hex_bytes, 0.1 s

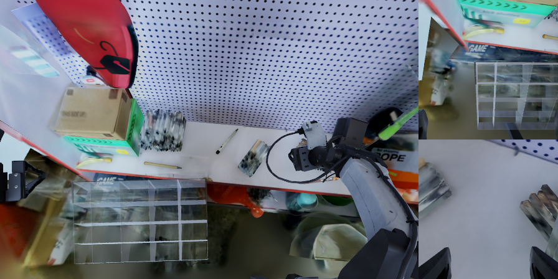R 294 613 286, -11 86 50, 97 -2 25, 65. L -396 408 138, -1 89 45, 100 -1 5, 98. Camera 706, 0 88 48, 100 0 0

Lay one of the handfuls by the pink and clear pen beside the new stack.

7C68DA7F67AF7EA8C83F6800800800800800800000
